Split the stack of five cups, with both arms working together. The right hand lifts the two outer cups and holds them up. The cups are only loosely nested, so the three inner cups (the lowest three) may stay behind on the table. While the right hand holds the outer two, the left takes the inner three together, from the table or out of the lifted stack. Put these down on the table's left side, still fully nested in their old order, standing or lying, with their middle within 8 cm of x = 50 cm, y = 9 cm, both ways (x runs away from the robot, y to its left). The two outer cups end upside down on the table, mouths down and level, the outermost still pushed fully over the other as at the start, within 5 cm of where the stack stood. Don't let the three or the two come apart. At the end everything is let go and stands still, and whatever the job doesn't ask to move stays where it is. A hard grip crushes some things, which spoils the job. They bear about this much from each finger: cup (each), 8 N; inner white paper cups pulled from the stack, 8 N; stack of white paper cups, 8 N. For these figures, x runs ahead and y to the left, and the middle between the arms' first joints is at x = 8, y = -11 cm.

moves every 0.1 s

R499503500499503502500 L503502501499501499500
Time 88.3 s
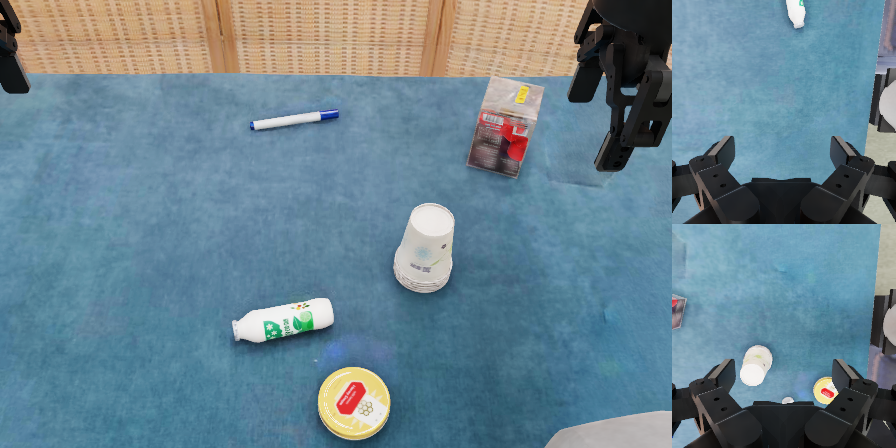C549 R558585349501600499499499400085e556499232 L432584349501600499503499400085e432500231

R499505500497507504500 L505504502498502498500
R498512501493516508500 L512510504496504495500
R497518501490523512500 L519515506494506491500
R497526503484533516500 L528522509492508487500
R496531504479540519500 L534527513490510484500
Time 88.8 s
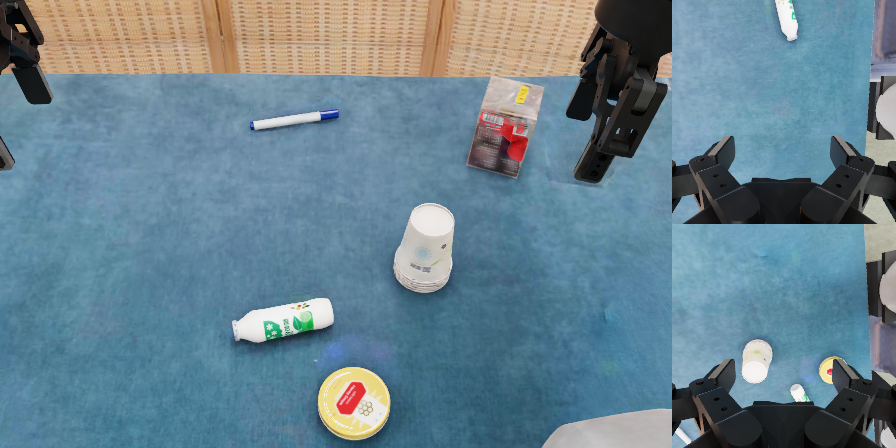C549 R557590349488599493476490404085e557497238 L437587349509599494498495400085e431498236

R496534505475546520500 L540533517488512481500
R495536507472549521500 L545538520487513478500
R495536508470550520500 L549542522487513476500
R495536508469550519500 L550545524487512476500
R495535508467550518500 L551546525488511476500
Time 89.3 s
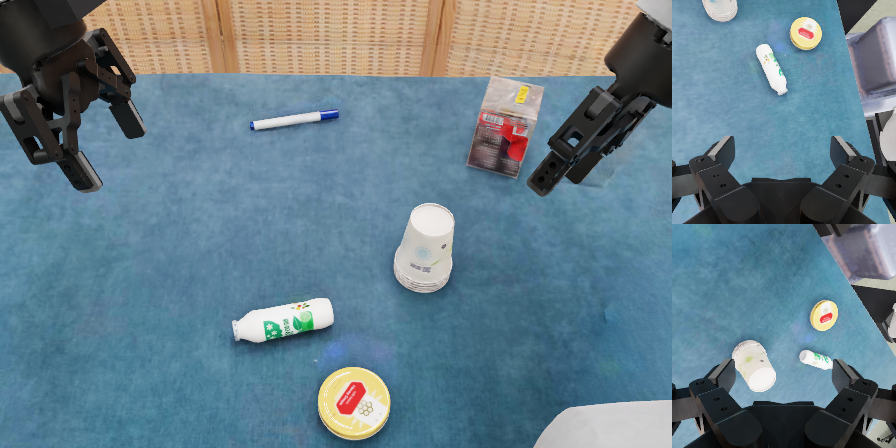C549 R554603350454587481433452443085e559492258 L454600353534591478480484403085e428492258

R494534508466550518500 L551546526488511476500
R494534508465549518500 L551546526490510476500
R495533508465548518500 L550546526491509476500
R495533508464547518500 L550546524491507476500
R496533508463547518500 L551545523492506476500
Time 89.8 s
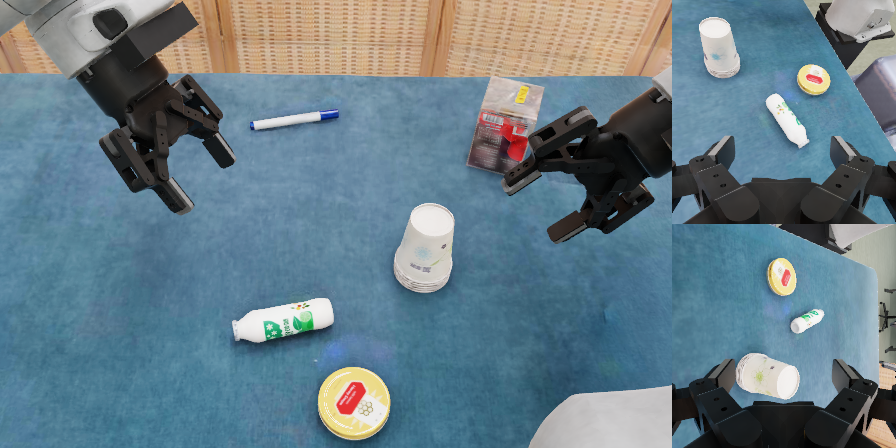C549 R552614352428568487430429507085e563492277 L471614360554577466467483407085e432493284

R496533508463546518500 L551545523493504476500
R495534507462546519500 L552545523494503476500
R495534505462545520500 L553545523496502477500
R494535504462545520500 L553545523497501478500
R495534503462544521500 L552544523498500479500
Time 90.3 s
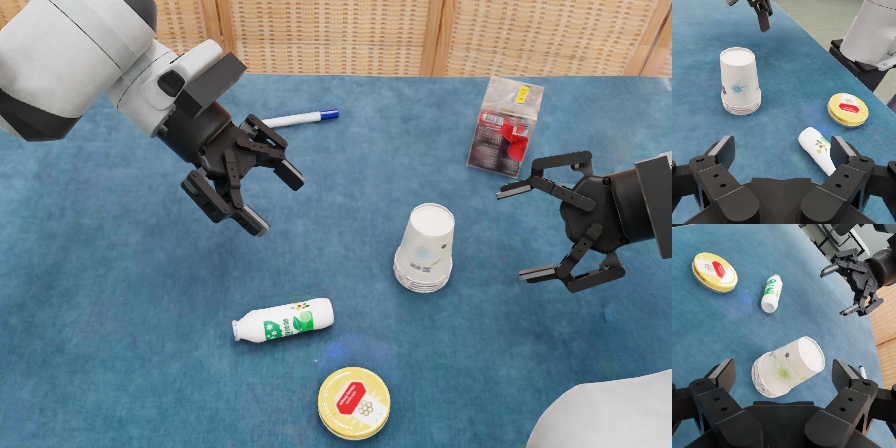C549 R550628356413547511476439576085e569497294 L492631367574556461460489409085e440506311

R495534503462544522500 L550542522498498479500
R495533503463543522500 L545538521499497481500
R496532504464542523500 L540535520500496483500
R497528503468537521500 L533529518500496486500
R497524502472533519500 L528524516501496487500
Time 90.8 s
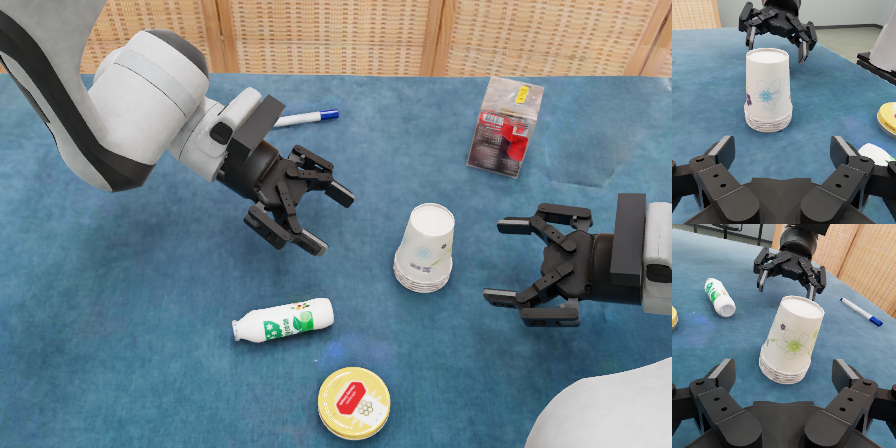C549 R549640358416537539533480592085e573503306 L507644372584541465463496407085e444519326

R497517502480525515500 L520517513501497490500
R497511502485518512500 L515512511500498492500
R498504501492511508500 L509506508500498494500
R499500502496507506500 L505502506500499495500
R499498501498504504500 L503500504500499496500
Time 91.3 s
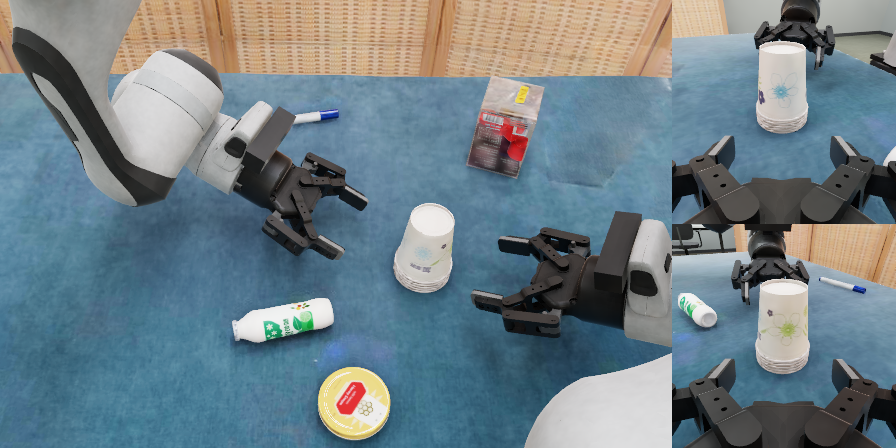C549 R549644358420536547550497587085e574506310 L511648375586538466464499407085e445524330

R498498501499503503500 L502500503500499496500
R498498500499503503500 L502500502499499496500
R498498500500502503500 L503500502499499496500
R498498499500502503500 L502501502499500497500
L501502501
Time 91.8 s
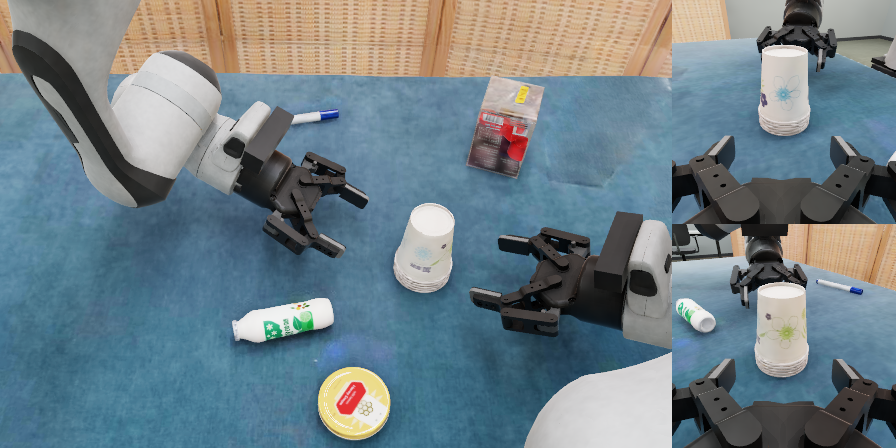C549 R548644358420535549552499585085e574506310 L512647375588535467465499406085e444525331

L501502501
hold
hold
hold
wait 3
R497504503
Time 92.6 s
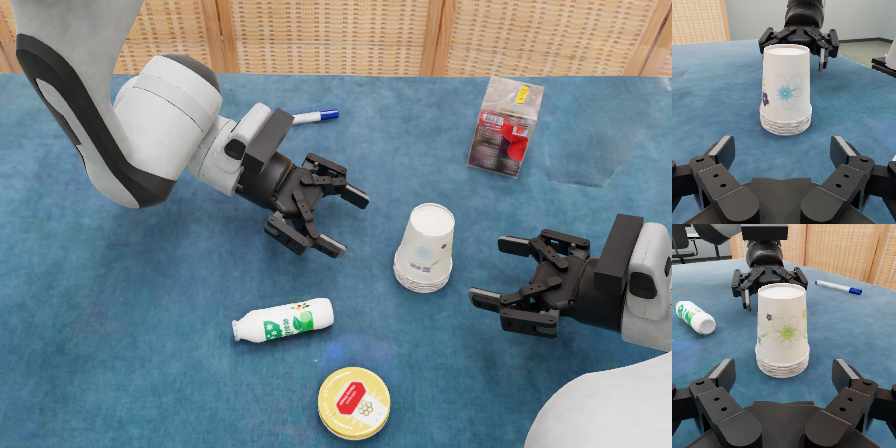C549 R548644358420534550553500585085e575506310 L512648376588534467465499406085e444526332

R493506504
R483513509
R475519513
R469521516
R467520517500497498500
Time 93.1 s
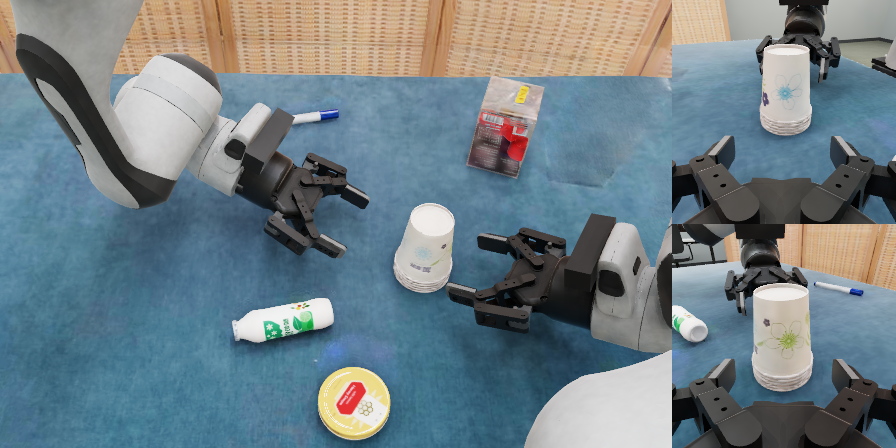C549 R542646361421532551555501584085e574508313 L512648376588534467465499406085e444526332

R473517515500497497500
R479513513500497496500
R486510511500498496500
R488508509500498496500
R490508508500498496500
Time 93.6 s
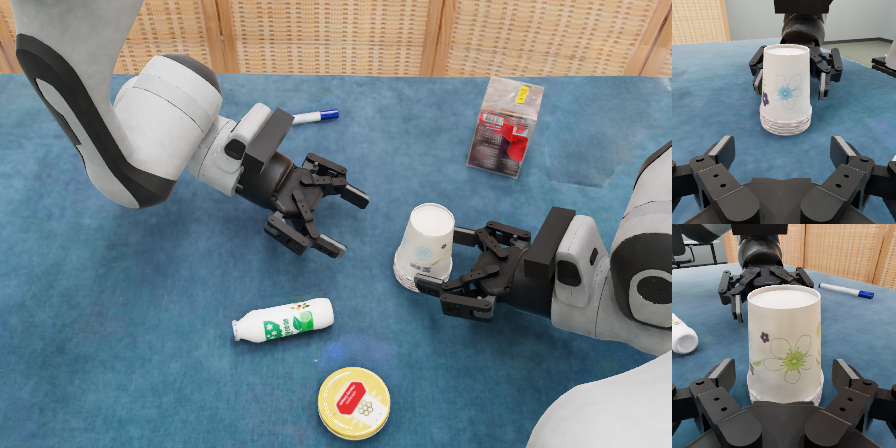C549 R533648366420531551554501584085e570511318 L512648376588534467465499406085e444526332

R489508507500498496500
R492508505499498496500
R495508503499498496500
R498507502499498496500
R500507501499498496500
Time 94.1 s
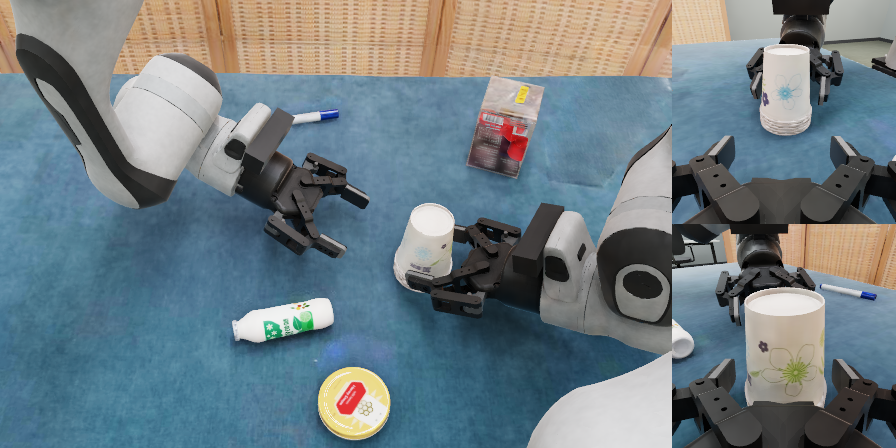C549 R531649368420531551554501584085e569511318 L512648376588534467465499406085e444526332

R500507501499498496500
R499506501499498496500
R499505501500498497500
R499503501
hold
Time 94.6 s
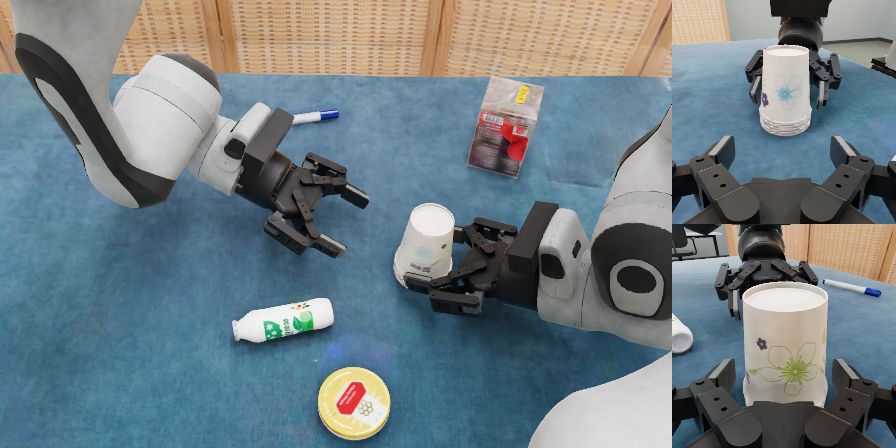C549 R530650368420534549552500585085e568511318 L512648376588534467465499406085e444526332

R502501500
R502501499
R502500499
hold
hold
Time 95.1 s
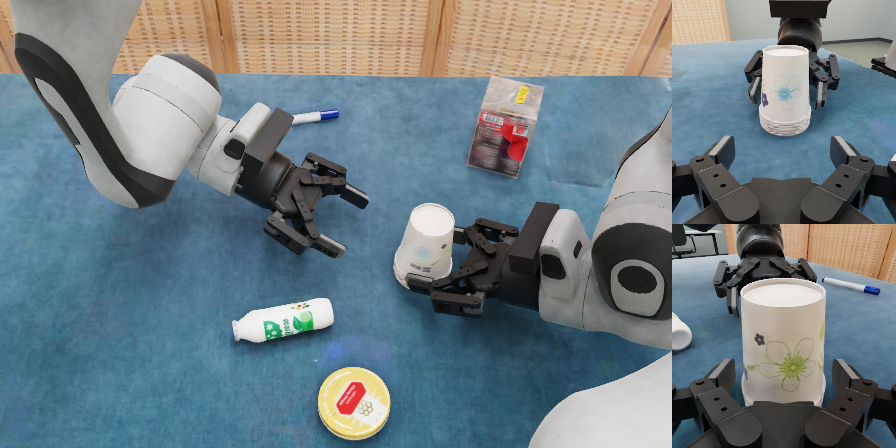C549 R531651368420535549552500585085e568511319 L512648375588534467465499406085e444526332

hold
hold
R499500500500500500487
R499501500500500500487
R499501500500500500490
hold
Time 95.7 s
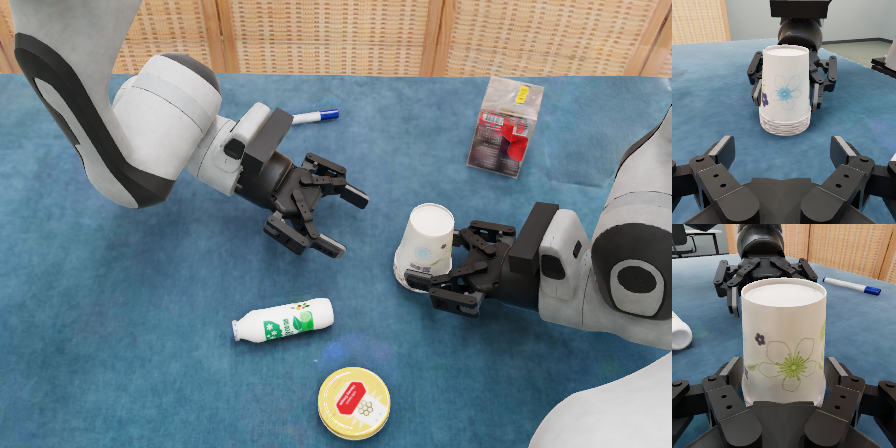C549 R531651368420535549552499585072e568511318 L512648375588534467465499406085e444526332

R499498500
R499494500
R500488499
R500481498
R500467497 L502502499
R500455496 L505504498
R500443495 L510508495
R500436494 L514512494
